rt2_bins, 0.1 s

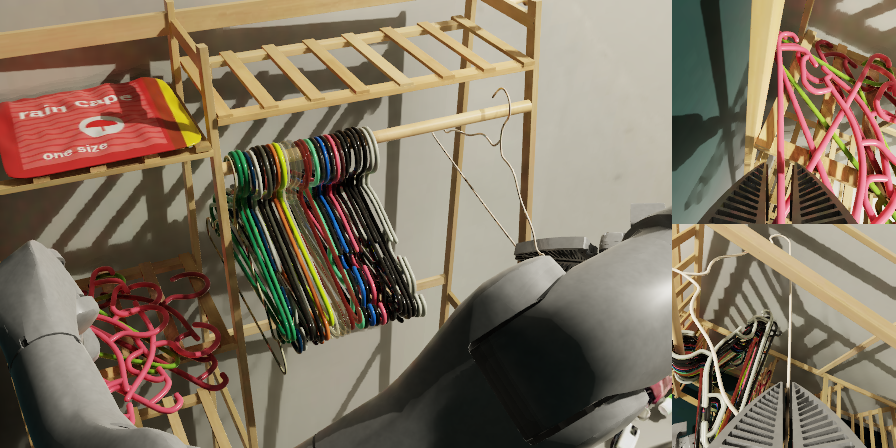R 464 -292 90, 84 51 -17, 10 -46 -88, 5. L 670 386 42, 57 -8 -82, 9 -98 16, 23. Camera -220 573 824, 68 -50 -54, -59 -81 0

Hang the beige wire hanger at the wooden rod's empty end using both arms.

0 128 128 127 129 131 127 255 128 126 124 129 128 126 208
